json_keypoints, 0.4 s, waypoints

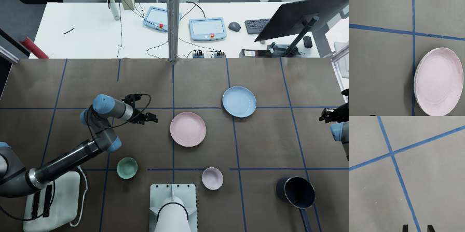R 450 -813 201, -1 2 -100, -35 -94 -2, 29. L 451 123 179, -1 -52 -86, -1 -86 52, 88. Camera 192 -5 1068, 31 0 -95, -1 -100 0
{"right": {"points": [452.1, -816.4, 321.4, 459.0, -790.6, 201.9, 441.9, -836.2, 201.0]}, "left": {"points": [451.7, 184.6, 282.0, 450.2, 76.6, 207.1, 451.5, 168.8, 151.5]}}

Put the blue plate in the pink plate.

{"right": {"points": [548.1, -721.8, 257.3, 574.3, -676.3, 146.7, 557.8, -720.4, 135.3]}, "left": {"points": [451.6, 184.5, 282.2, 450.0, 76.2, 207.4, 451.4, 168.8, 151.5]}}
